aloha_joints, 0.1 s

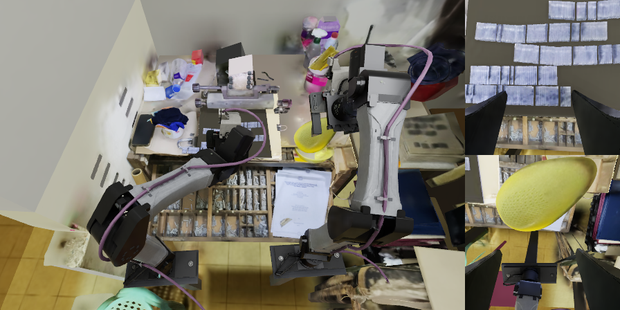R joints -10 86 111 -88 -5 -10, 273 -269 195, 47 0 -88, 2 -100 1, 87. L joints -46 88 60 -17 -37 -26, 333 10 34, 83 0 -56, -4 -100 -6, 78. Camera -118 6 745, 51 -2 -86, -5 -100 -1
[-0.808, 1.529, 1.054, -0.300, -0.641, -0.457, 0.89, -0.178, 1.495, 1.945, -1.542, -0.086, -0.175, 1.00]

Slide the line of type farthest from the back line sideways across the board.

[-0.828, 1.538, 1.125, -0.356, -0.650, -0.465, 0.89, -0.178, 1.495, 1.945, -1.542, -0.086, -0.175, 1.00]
